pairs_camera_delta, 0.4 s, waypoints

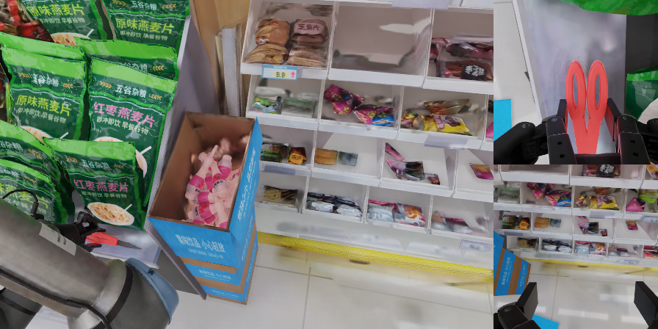R 391 -53 390, 9 5 99, 99 6 -10, 88. L -408 200 933, 23 16 96, 24 -97 11, 37. Camera 900, -6 -53 -84

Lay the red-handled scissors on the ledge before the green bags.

L: position x=+0 y=+2 z=+3 rotation rx=+0.0 ry=+0.0 rz=-0.1 grip=-37
